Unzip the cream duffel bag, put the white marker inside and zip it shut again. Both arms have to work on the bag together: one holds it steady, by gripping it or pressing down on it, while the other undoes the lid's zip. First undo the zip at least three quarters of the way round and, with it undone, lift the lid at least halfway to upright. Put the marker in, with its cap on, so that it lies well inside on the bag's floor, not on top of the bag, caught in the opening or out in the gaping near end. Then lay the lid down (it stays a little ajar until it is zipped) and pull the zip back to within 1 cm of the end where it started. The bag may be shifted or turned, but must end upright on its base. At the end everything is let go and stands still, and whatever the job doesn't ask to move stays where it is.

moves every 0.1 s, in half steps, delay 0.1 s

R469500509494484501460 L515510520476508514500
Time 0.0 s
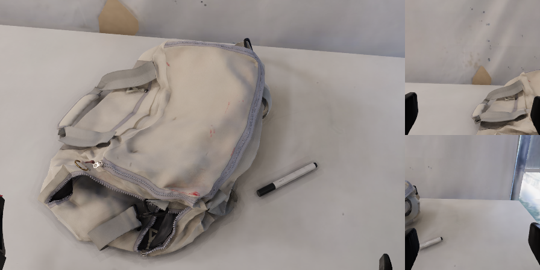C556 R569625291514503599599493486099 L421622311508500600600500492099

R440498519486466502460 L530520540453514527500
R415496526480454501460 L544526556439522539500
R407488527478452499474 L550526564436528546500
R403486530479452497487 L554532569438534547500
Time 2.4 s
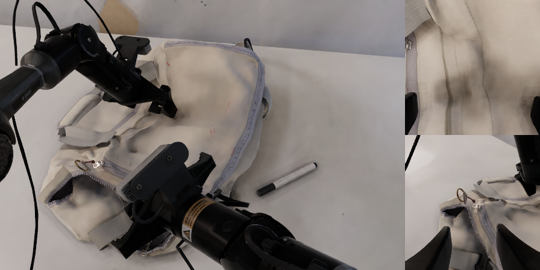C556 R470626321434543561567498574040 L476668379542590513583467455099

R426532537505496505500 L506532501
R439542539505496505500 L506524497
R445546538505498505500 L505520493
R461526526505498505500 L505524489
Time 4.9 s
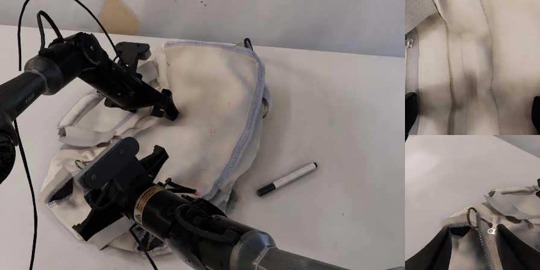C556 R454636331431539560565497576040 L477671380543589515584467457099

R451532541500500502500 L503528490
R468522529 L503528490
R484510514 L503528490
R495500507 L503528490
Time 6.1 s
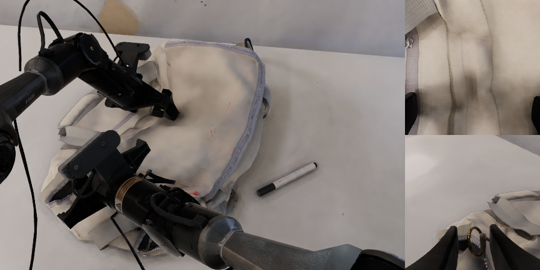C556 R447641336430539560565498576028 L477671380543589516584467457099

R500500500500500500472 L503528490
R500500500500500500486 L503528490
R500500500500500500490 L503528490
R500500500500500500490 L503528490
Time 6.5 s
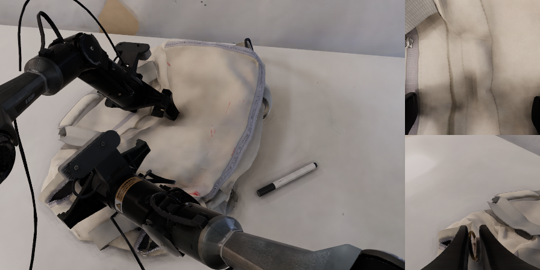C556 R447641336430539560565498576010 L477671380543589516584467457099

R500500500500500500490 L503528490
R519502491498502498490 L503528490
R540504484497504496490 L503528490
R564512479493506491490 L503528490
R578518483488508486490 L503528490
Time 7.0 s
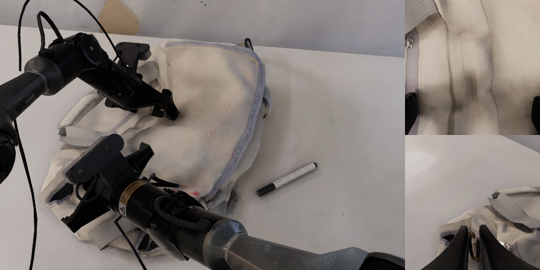C556 R450642334431541560565498576010 L477671380543589516584467457099

R594526482483510480490 L503528490
R604534479478512475490 L503528490
R601538471474512471490 L503528490
R594540468473510469490 L503528490
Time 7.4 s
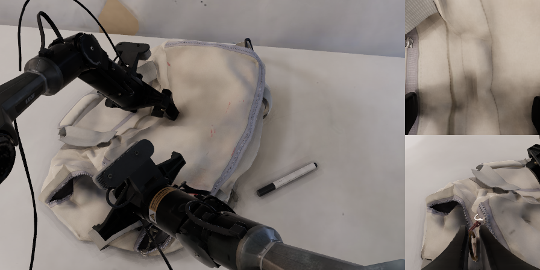C556 R463646332438552559568497573010 L477671380543589516584467457099

R603534461474512473490 L503528490
R616528453477512477490 L503528490
R614514465484516484490 L503528490
R603502483488516490490 L503528490
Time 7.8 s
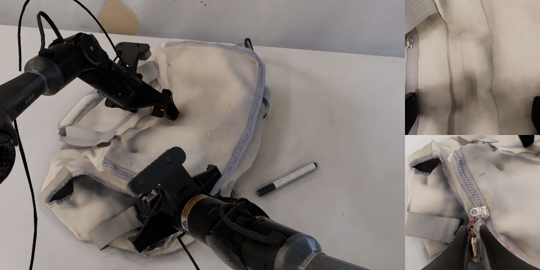C556 R478650327449566556572497569010 L477671380543589516584467457099

R587498489493516495490 L503528490
R581500484495514497490 L503528490
R585508498495518497490 L503528490
R593514517495524497490 L503528490
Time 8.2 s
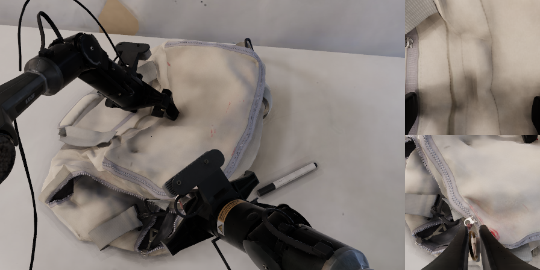C556 R492649325455568558577497563010 L477671380543589516584467457099

R581518543498526498490 L503528490
R565522559498524500490 L501528490
R548520564500520500490 L503528490
R540518565500518500491 L503528490
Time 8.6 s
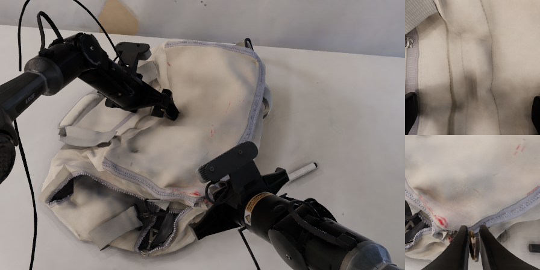C556 R503652332463569562585497553009 L477671380543589516584467457099

R542506567500518500493 L503528490
R547498572502518500493 L503528490
R559484585502522500493 L501528490
R568476591502524500493 L501528490
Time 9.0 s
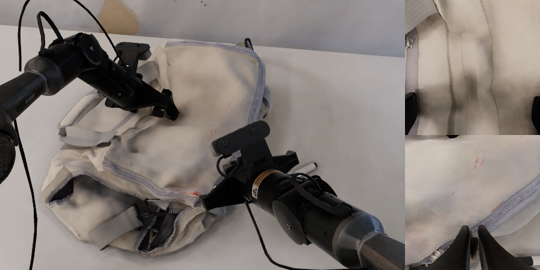C556 R510652344469569566589497545007 L477671380543589516584467457099

R567472598507524503493 L503528490
R563470600511522505493 L501528490
R558472607515520506493 L500528488494502503500
R559474615517520506493 L500526488494502503500
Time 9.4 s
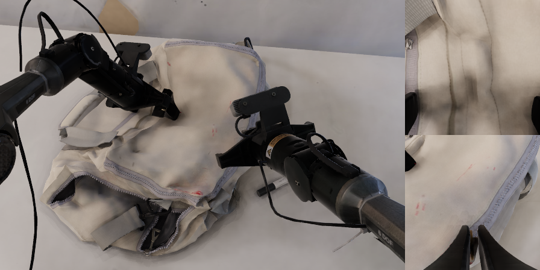C556 R519649359477566571594497534007 L477671380544588516584466457099

R549472618521518505493 L498526488494502503500
R541468617523514507493 L498526488495502505500
R534470596519512505493 L498526488495504505500
R531470576517510504493 L498526486495504505500
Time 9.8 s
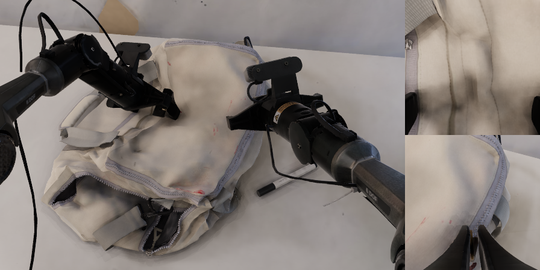C556 R525647376481560578597497526007 L477671380544588516584466458099

R526474557513508504493 L498526486495504505500
R522478543510506503493 L498526486495504505500
R518484528508504503493 L498526486495504505500
R514486516506504501493 L498526486495504505500
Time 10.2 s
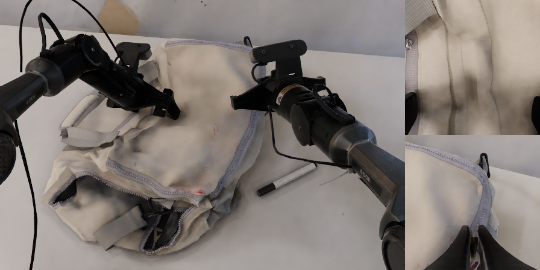C556 R527645385483556581597497523007 L477671380544588517584466458099

R512490510 L498526486495504505500
R511490508 L498526486495504505500
R511492506 L498526486495504505500
R511492506 L498524486495504505500
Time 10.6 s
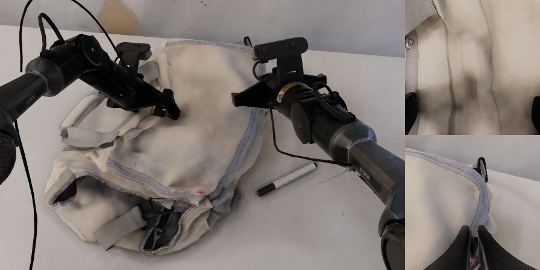C556 R528644386483555582597497522007 L477671380544588517584466458099

R509494505 L498524486495504505500
R507494503 L498524486495504505500
R502496502 L498526486495504505500
L498526486495504505500
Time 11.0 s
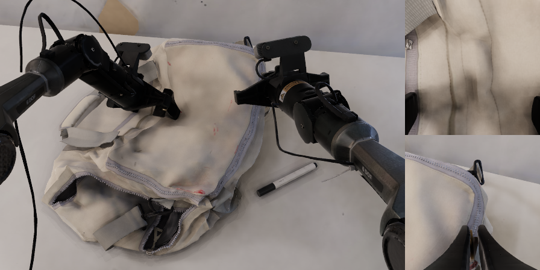C556 R529644386484554583598497521007 L477671380544588517584466458099

L498526486495504505500
L498526486495504505500
L498526486495504505500
R507496521502502502493 L498528486495504505500
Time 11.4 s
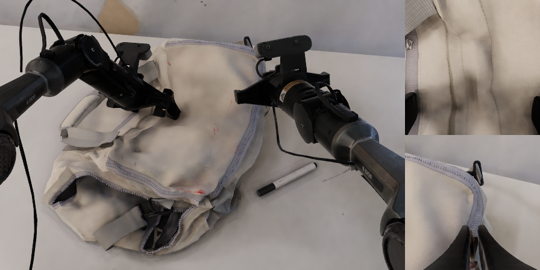C556 R529644386484554583598497521007 L477671380544588517584466458099

R512492545506504501493 L498528486495504505500
R518488570508504503493 L498528486493504505500
R520486582510506503493 L498528486493504505500
R498478585510502503493 L498528486493504505500
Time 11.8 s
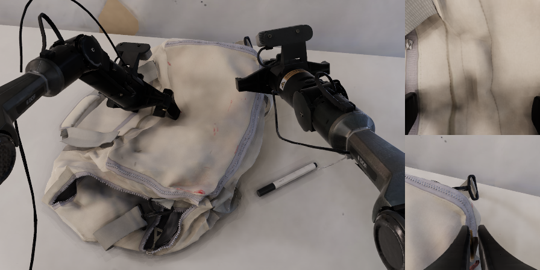C556 R531642395485550585598497519007 L477671380544588517584466458099

R478470584510498503493 L498528486493504505500
R445466567510492503493 L498528486495504505500
R420466548510488501493 L498528486495504505500
R401476516508484503493 L498528486493504505500
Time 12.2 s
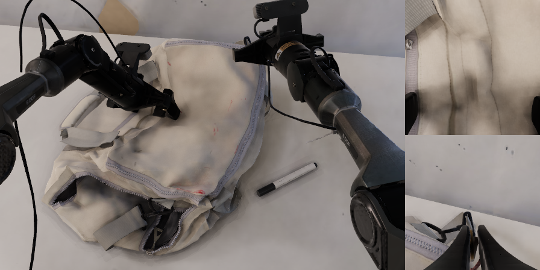C556 R528637409484543589598497519007 L477671380544588517584466458099

R388486494508482503493 L498528486493504505500
R398496490508484503493 L498528486493504505500
R407500497511486505493 L498528486493504505500
R422502503507488503493 L498528486493504505500
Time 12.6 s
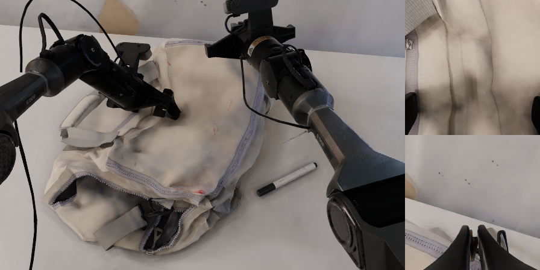C556 R514634410476538589596497527007 L477671380544588517584466458099

R432504504504490501493 L498528486493504505500
R451502499500492500493 L498528486493504505500
R469506494 L498528486493504505500
R478508491 L498528486493504505500
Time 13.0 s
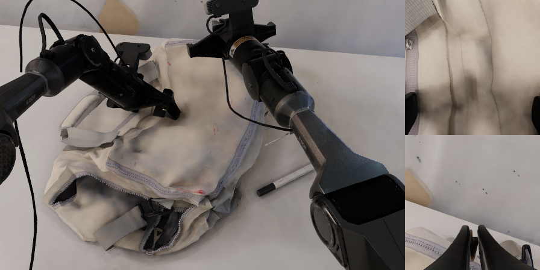C556 R506633411472534590595497530007 L477671380544588517584466458099

R483510492 L498528486493504505500
R485510492496498499538 L498528486493504505500
R485510492496498499538 L498528486493504505500
R487510492496498501528 L498528486493504505500
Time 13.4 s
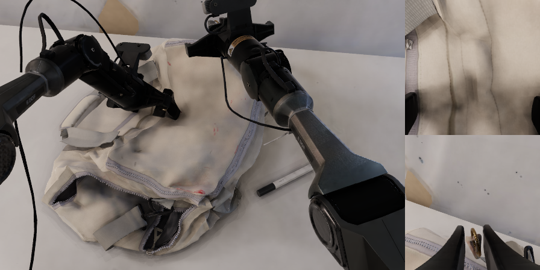C556 R505633411472534590595497531026 L477671380544588517584466458099

R493508495498498500508 L498528486493504505500
R498508498 L498528486493504505500
R500508498 L498528486493504505500
R500506498 L498528486493504505500
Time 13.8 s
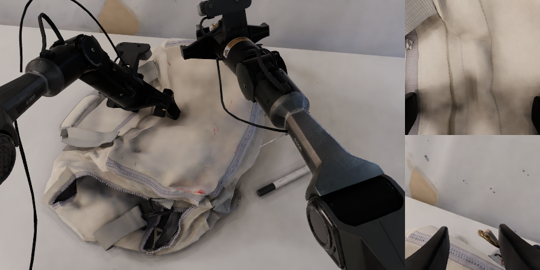C556 R503634410471535589595497532044 L477671380544588517584466458099

R515476462498500498500 L494478489492502503471
R529444423 L491428491492502503471
R563436406489510508540 L491392477502504502469
R590438412484520516540 L497356466518506497484
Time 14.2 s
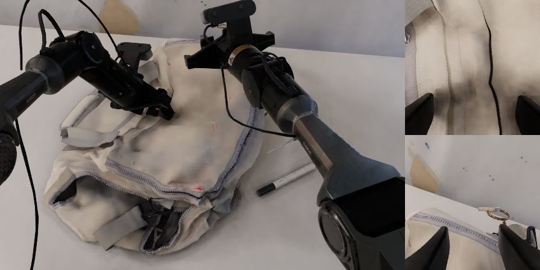C556 R506633402471540587595497532051 L477669378542590512584467457067

R623470428473536524540 L511358434544514494493
R645504439464546527521 L523374404563522491500
R654524444460554528508 L529398391580528495500
R656530443460558528500 L533402392590528495500
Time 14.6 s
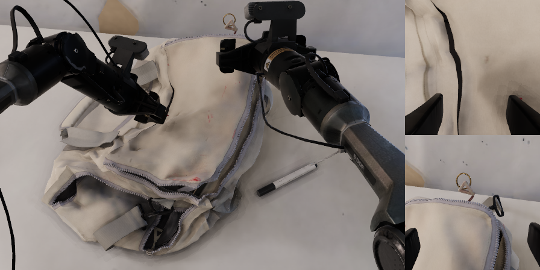C556 R524629390482550585598513514097 L478654364544587524579476443056

R648532436462562528500 L530402399595528499500
R646534431462568530500 L529398403595526499500
R615550413458572528500 L525406409593526503500
R588564396456576529500 L524414414592526507500
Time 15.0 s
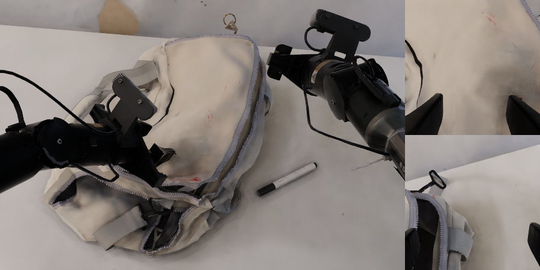C556 R549636380500567574593527475097 L483645343550570551564510424056

R542578383454572521500 L522434426589524515500
R507584378453568513500 L519452439586520524500
R478586376458562502500 L516476459580514535500
R466586376461558494500 L512492474575508542500
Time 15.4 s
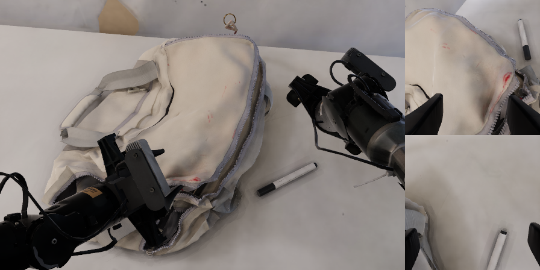C556 R557650361517585550572524435097 L488641328553549569543554428056

R464586376467554481500 L510506488570504549500
R468590377469552470500 L509516493566502553500
R484562415480536475500 L508518497565500555500
R503532453489520481500 L508518497563498556500
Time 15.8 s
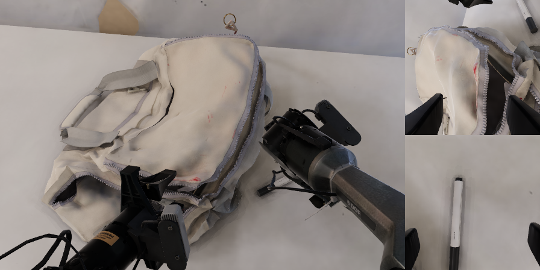C556 R549663341535589528552506415097 L490648323545537581514587453056

R514508486497508490500 L505500503543496534500
R516502496497504492500 L503484506524494511500
R513504494497504494500 L501474510509494495500
R513504494497502494500 L503474510503494490500
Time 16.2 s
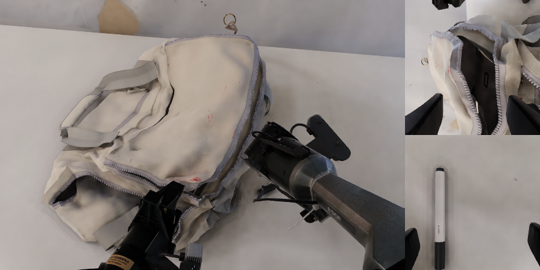C556 R549665337540588524548502412097 L490652322538528588490596473056

R510502497 L503476508502496488500
R508502497 L503476508502496488500
R506502497 L505476507500496488500
L505480505501496490500
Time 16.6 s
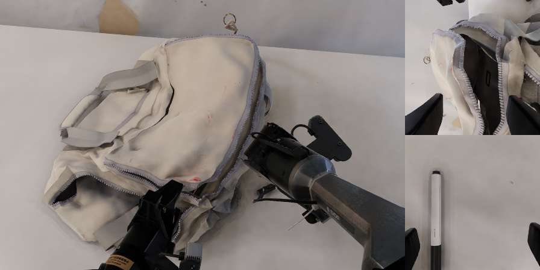C556 R550665337542588523548501412097 L490652323538527588491596474056

L503486506501498494500
L501492504
L500496502
hold
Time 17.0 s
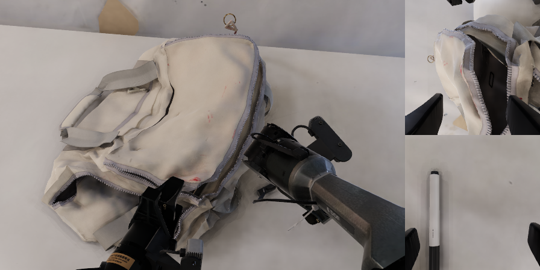C556 R550666336542588523548500412097 L491650323538526589495596474056

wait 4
R523522533 L508502517
R548544564500502500500 L517504534
R544570564 L522510541
R525582549 L524522539
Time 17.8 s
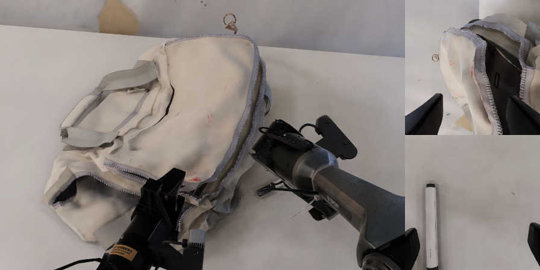C556 R556671340544588520545498411097 L492648327537523590497597476056

R502566530505496503500 L521528531495502505500
R492548517505496503500 L518526526495502505500
R492528511 L514524516495502505500
R493516507 L509522509494504503500
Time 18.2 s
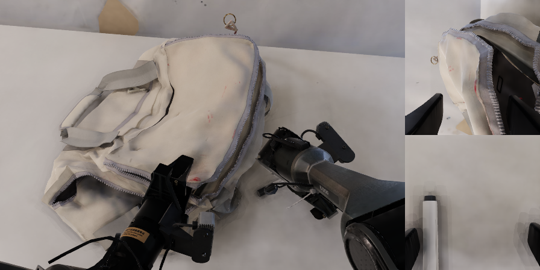C556 R558681344543588521546498411097 L495649333537523590497597476056

R493508507 L507514503494502501489
R493504505 L502508502494502501489
R493502505 L496496501489498492485
R493500505 L490486503485496482490
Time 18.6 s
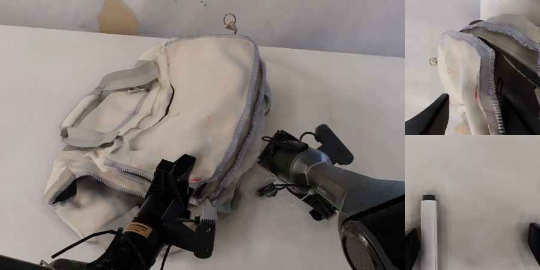C556 R558683345543588521546499411097 L496649334538524589498597475043

R493500505 L483470507481492468495
R493500505 L475460510478490461500
R495500505 L466456513475488455500
R496500503 L458458514473486453500
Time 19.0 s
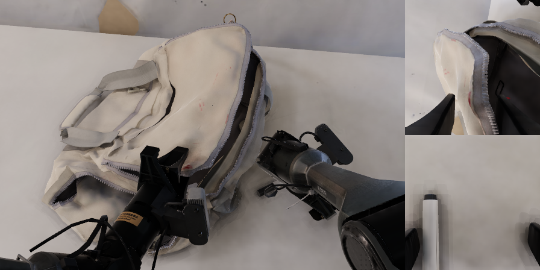C556 R558683345543588522546499411097 L493643336538524589517593467036

R496500503500500500460 L452464515471486452500
R498500500500500500460 L449470513471486452500
R498500500500500500460 L445476514471488452500
R498498500500500500460 L443480514471488452500
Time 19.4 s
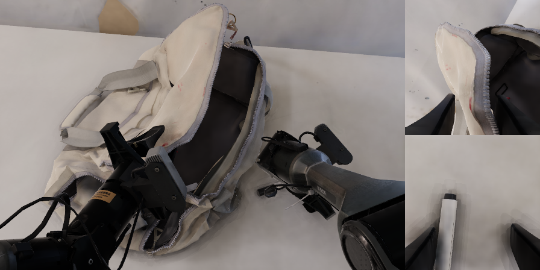C556 R557683345542588522547500412058 L485633339537525589546579459036

R498498500500500500460 L443488514471490454500
R498498500500500500464 L443492514471490456500
R498498500500500500480 L447500514474492457500
R500498500500500500488 L449504511474492461500
